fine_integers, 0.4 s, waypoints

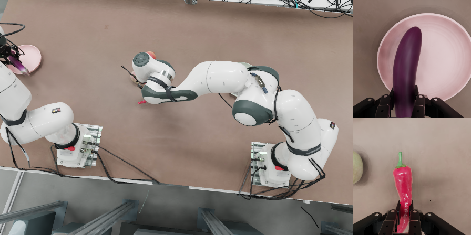R 279 157 46, 0 -1 -100, -30 -95 1, 17. L 385 935 71, -14 -11 -98, 77 -64 -4, 34. Camera -141 -15 1136, 26 2 -96, 9 -100 1
27932,15670,4585,30980,-4824,-59,1681,38528,93506,7057,27940,13122,-2772,3438

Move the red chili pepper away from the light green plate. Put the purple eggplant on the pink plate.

27830,15380,4643,30967,-4810,-76,25,38940,93550,6728,27811,13008,-2639,0
